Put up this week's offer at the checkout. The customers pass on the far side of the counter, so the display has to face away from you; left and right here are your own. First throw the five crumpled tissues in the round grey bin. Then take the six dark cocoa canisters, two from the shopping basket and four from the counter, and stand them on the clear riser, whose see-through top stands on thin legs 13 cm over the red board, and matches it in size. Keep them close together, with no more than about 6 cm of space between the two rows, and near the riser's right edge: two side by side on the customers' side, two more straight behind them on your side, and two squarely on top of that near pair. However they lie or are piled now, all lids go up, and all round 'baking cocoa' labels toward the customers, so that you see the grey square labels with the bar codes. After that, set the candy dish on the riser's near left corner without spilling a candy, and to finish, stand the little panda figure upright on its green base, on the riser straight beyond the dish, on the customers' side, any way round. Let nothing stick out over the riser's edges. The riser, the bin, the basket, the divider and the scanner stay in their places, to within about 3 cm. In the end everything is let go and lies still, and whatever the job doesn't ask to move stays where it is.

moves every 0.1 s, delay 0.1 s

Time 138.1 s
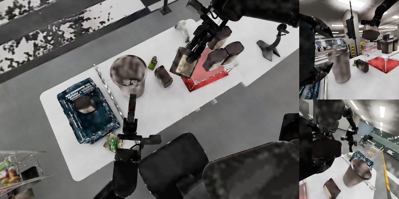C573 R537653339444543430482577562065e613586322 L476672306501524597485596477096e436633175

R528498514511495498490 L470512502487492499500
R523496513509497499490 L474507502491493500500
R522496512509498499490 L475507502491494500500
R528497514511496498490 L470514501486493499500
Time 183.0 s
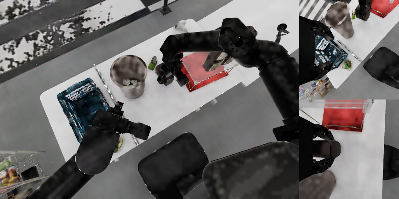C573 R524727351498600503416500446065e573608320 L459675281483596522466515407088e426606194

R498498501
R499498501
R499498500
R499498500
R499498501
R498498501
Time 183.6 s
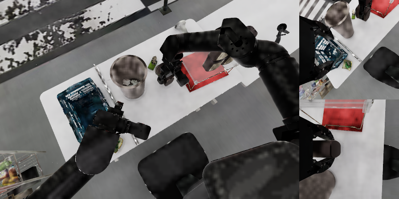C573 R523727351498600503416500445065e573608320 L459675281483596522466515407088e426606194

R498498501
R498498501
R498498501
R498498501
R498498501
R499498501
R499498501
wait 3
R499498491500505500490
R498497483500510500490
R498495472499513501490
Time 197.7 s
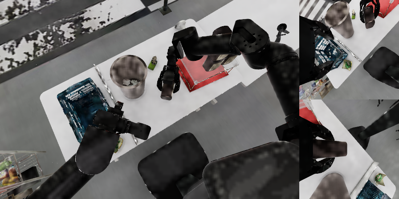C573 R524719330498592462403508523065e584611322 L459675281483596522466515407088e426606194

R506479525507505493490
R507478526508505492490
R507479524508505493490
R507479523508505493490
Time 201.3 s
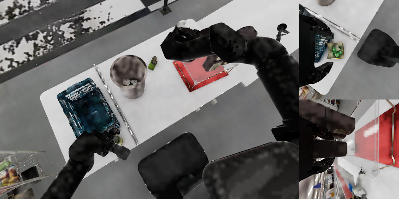C573 R577686390578553535458502591065e568604319 L446728257499600501452500412096e428617187

R502507501 L500506499499500499500
R503506502 L500506499
R501504502e505511500 L500504500
R500502502e505508500 L502503499
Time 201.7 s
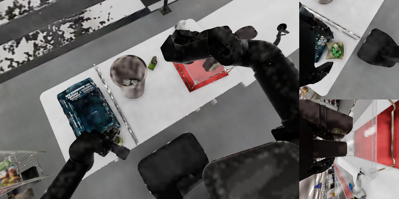C573 R578689391578552535458501591065e568607318 L446729257500600500453500412096e428618188

R502503500 L501502499
R502501500
hold
hold
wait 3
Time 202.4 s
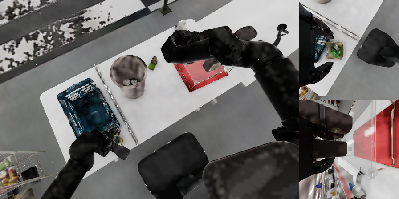C573 R578689391578552535458501591065e569609318 L446730257500600500452500412096e428618188

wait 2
R500506501
R501510501
R500511500
R499506500
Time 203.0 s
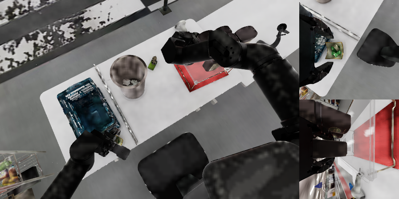C573 R578692391578552536458501591065e569611318 L446730257500600500452500412096e428618188

R500504501
R502504502
R503506501
R503505501e506509500
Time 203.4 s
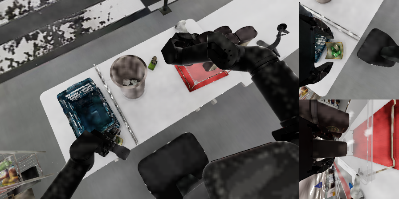C573 R579694391578551536458501591065e569613317 L446730257500600500452500412096e428618188

R502505501e506509500
R503506499
R501503499500501500517
R500500501500501500517
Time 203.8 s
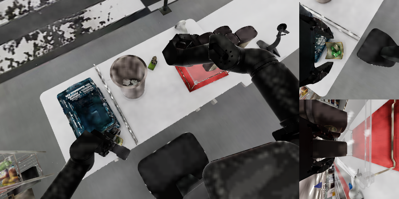C573 R580696392578551536458500591066e570616317 L446730257500600500452500412096e428618188

R499500500500500500514
R499501499500500500506
R500501498
R500501499
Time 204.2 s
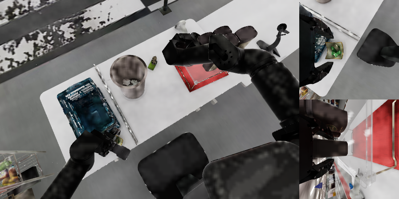C573 R580696392578551536458500591081e570616317 L446730257500600500452500412096e428618188

hold
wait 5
R493496496 L501514499
R486491493 L501529498
R488492496 L501523495
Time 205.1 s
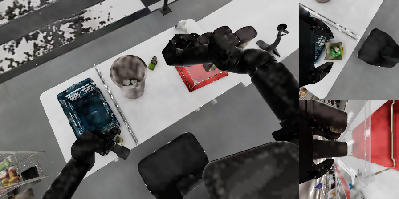C573 R578695390578551535459501591081e569615316 L447736257500600500452501412096e429620190

R484489495 L499514497
R477484490 L498512501
R471481489 L499513500
R473478491500499502500 L499508499500499501476
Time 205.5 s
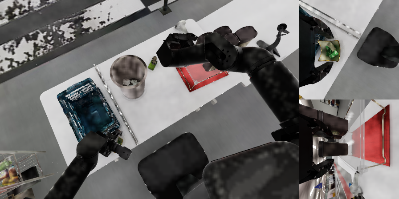C573 R571690387578551535459501591081e566612316 L447741256500600500452500412096e430623192

R474476491500499503500 L499502499500499500476
R472474491500499503500 L500500500500500500480
R482484494 L500500500500500500490
R490479500499498506500 L500498499500500500490
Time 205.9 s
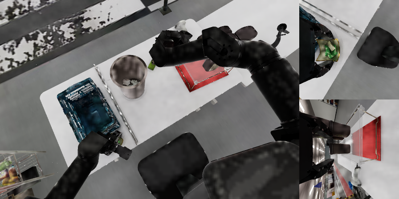C573 R561682384576554536458500591081e563603316 L447742256500600500452500412082e430623192

R494470501498498510500 L500496499500500500490
R492463504498498511500 L500495499
R498465501498500508500 L501491498
R506465501498502506500 L502489497
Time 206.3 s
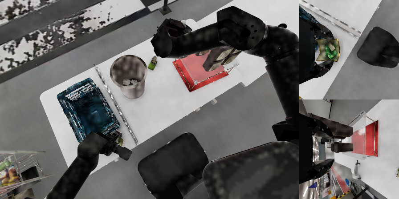C573 R558669384568564535456497590081e570589320 L447740255500600499452499412082e430623191

R509464501498503505500 L502488498
R505476501499501503500e507473498 L501491501
R509478497499501504500e511471497 L501490500
R515471495498501504500 L501487498
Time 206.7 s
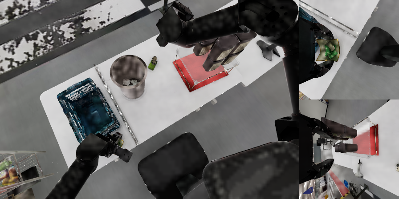C573 R561660384565569532459497591081e576579320 L448738254500600499452499412082e429621189

R520466496497503506500 L502485498
R512479496498502504500 L501489501
R513481494499501505500 L500494502
R517479489497500506500e529472492 L499497502
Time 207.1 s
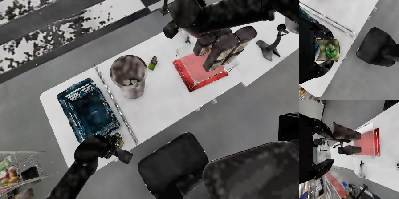C573 R567650382562573528461497592081e586569319 L449734252500600499452500412082e429619186

R519476491498501507500e530471490 L499498502
R515479494499500505500 L499498502
R513486493499501504500 L499498502
R510489493499501503500
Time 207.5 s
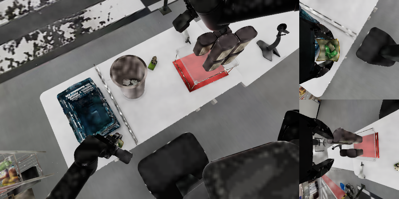C573 R574642379556579526462497592081e597561317 L449733253500600500452500412082e429619186

R509491494499500503500
R507493495
R506494496500501502500e505490494
R505494497e504490494
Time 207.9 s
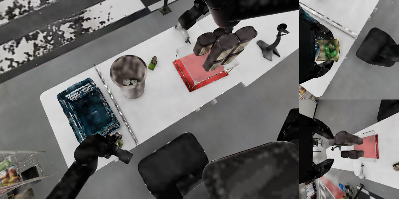C573 R577639376553581524463497593081e603558315 L449733253500600500452500412082e429619186

R505493498500500501500
R505495497
R505496497
R502497498
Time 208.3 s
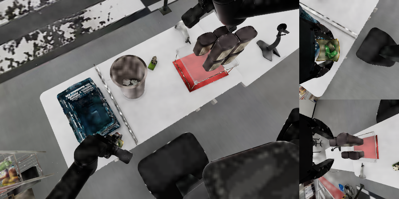C573 R579637376552582524463496593081e604555313 L449733253500600500452500412082e429619186

R501498499
hold
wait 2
L507493501
L514486503
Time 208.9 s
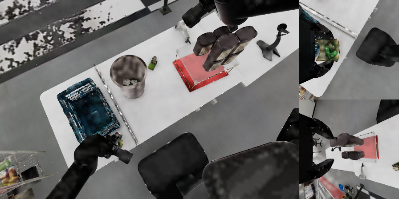C573 R579637375552582524463496593081e605555313 L449732253500600499453499412082e429619186

L526479507500499500490
L532477510
L536482514501500499490
L535489516501499499490
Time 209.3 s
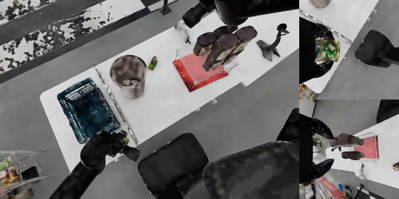C573 R579637375552582524463496593081e605555313 L460724256499600499454499411082e429619188

L527494512
L527497512
L529499516500499500490
L526500514
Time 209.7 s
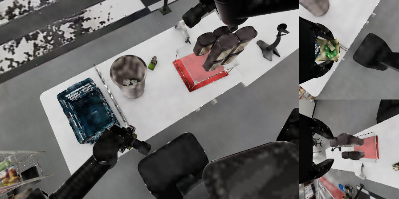C573 R579637375552582524463496593081e605555313 L470722261499600499456499410082e430623194

L525501515e510517517
L527502518500499500490e513520521
L524503516
L521503517500498500490
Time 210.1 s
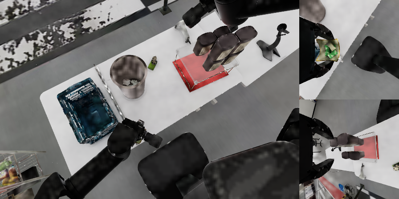C573 R579637375552582524463496593081e605555313 L482722269500600500457500410082e435629204

L523503521
L522502518
L519502519499498500490
L522503523
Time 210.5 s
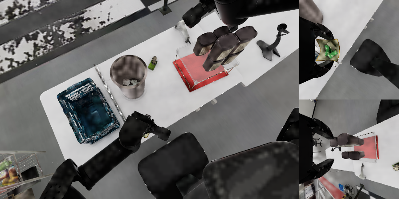C573 R579637375552582524463496593081e605555313 L489723275500600499459499409082e440633212

L520502521
L517502520500498500490
L519501525500497500490
L518500521
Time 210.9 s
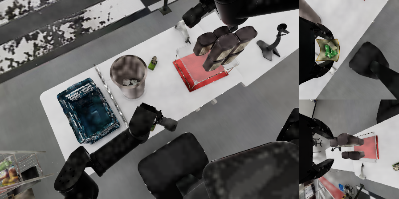C573 R579637375552582524463496593081e605555313 L498723285500600499461499408082e446636221

L515502522500497500490e520509516
L517503527500496500490e524509520
L517503523
L510509516500498500490
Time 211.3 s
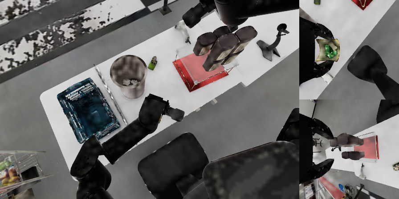C573 R579637375552582524463496593081e605555313 L506724295500600499465499406082e456639230

L508514514
L508515511499498500490
L506513509
L504508505
